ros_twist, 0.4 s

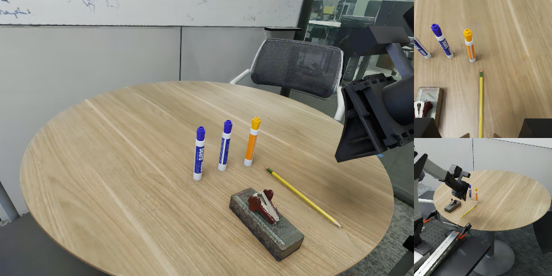R 409 25 133, 68 0 -74, 0 -100 0, 30. Camera 268 403 334, 71 -50 -51, -53 -84 8

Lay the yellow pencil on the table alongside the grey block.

twist: {linear: {x: -0.002, y: 0.000, z: -0.001}, angular: {x: 0.00, y: 0.00, z: 0.00}}
gripper: {position: 0.030}
